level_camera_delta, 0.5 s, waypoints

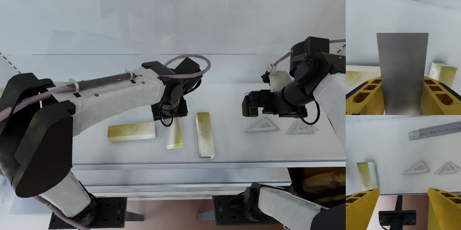R 275 462 282, 0 96 27, 100 0 -1, 93. L -8 532 317, -1 95 30, 99 -5 16, 47. Camera 620, 1 87 50, 100 -1 0

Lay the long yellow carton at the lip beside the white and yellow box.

R522492502511496501501 L528532488499514500495
